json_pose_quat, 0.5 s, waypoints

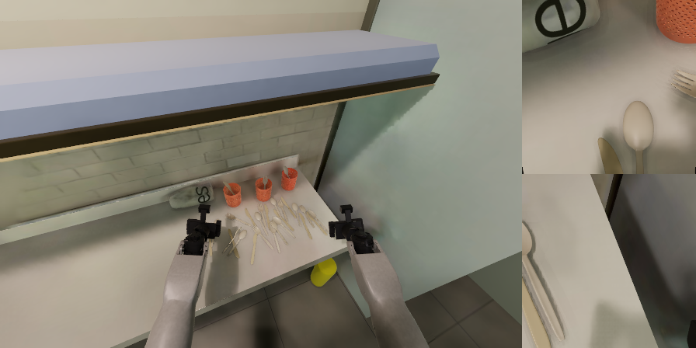R 596 -302 116, 77 -9 -63, 1 -99 16, 90. L 599 300 122, 79 9 -60, 0 -99 -15, 89. Base. Camera 157 61 849, 72 0 -70, 0 -100 0
{"right": {"position": [0.596, -0.302, 0.116], "rotation": [0.069, 0.902, 0.039, 0.425], "gripper": 0.090}, "left": {"position": [0.599, 0.300, 0.122], "rotation": [0.065, -0.894, 0.033, -0.442], "gripper": 0.089}, "base": [0.000, 0.000, 0.000]}

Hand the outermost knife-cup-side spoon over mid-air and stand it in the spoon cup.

{"right": {"gripper": 0.089}, "base": [0.018, -0.017, 0.023]}
